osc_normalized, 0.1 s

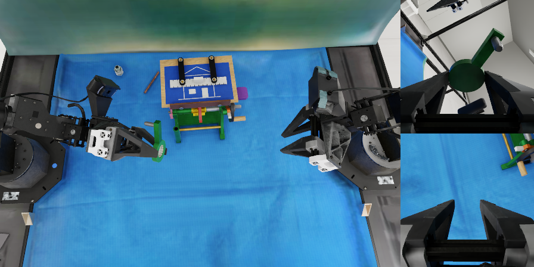R -23 -184 231, 3 65 -76, 96 -22 -15, 31. L -41 82 261, -29 -95 14, -36 24 90, 43. Camera -207 3 771, 36 -1 -93, -3 -100 0

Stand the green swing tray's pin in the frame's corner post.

[-0.056, 0.064, 0.018, 0.048, 0.040, 0.036, 0.04, -0.003, 0.000, 0.002, 0.000, 0.000, 0.000, 0.06]
